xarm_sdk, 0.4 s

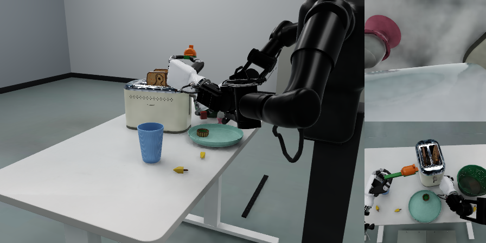R 477 -137 -11, 25 -22 -94, 70 71 2, 24, tips -45 122 184, -48 168 202, -49 123 148, -68 130 137, -88 137 128. L 399 156 264, 23 -82 52, 94 33 11, 14, tips 36 116 189, 39 168 199, 43 125 148, 65 130 141, 85 134 133. Camera -102 1095 403, 46 -83 -31, -88 -48 0
right.set_servo_cartesian([477.3, -137.4, -10.9, 178.9, 19.6, 134.8])
right.set_gripper_position(219)
right.move_thumb(-44.6, 121.9, 183.9)
right.move_index(-47.5, 168.5, 202.4)
right.move_middle(-49.1, 123.2, 148.2)
right.move_ring(-68.2, 129.7, 137.5)
right.move_little(-87.5, 136.7, 127.9)
left.set_servo_cartesian([399.1, 155.8, 264.3, 12.0, 58.0, -60.3])
left.set_gripper_position(127)
left.move_thumb(36.4, 115.5, 188.9)
left.move_index(39.2, 168.0, 199.5)
left.move_middle(43.4, 125.2, 147.9)
left.move_ring(64.7, 130.3, 140.7)
left.move_little(85.5, 134.3, 133.1)

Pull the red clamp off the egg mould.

right.set_servo_cartesian([476.4, -137.6, -24.8, 178.9, 20.3, 134.9])
right.set_gripper_position(0)
right.move_thumb(-44.6, 121.8, 183.9)
left.set_servo_cartesian([399.1, 155.9, 264.2, 12.0, 58.1, -60.2])
left.set_gripper_position(0)
left.move_index(39.2, 167.8, 199.4)
